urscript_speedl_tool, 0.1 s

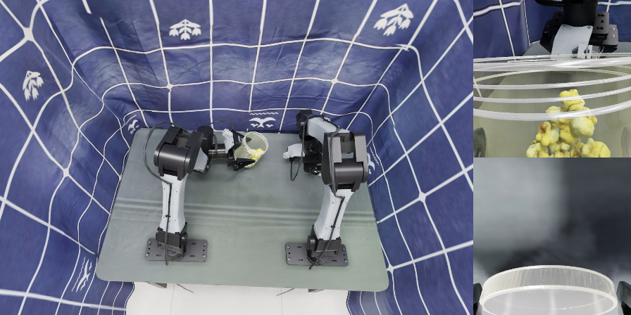R 323 922 525, 38 92 -4, 14 -1 99, 93. L 62 875 549, 98 12 13, 13 2 -99, 94. Camera 947, 1 86 51, 100 -1 0

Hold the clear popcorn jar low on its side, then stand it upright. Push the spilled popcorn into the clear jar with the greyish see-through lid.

speedl(in_tool([0.002, -0.004, 0.000, 0.00, 0.00, 0.00]), a=5) # right
rq_move(39) # right
speedl(in_tool([0.000, 0.000, 0.000, 0.00, 0.00, 0.00]), a=5) # left
rq_move(40) # left
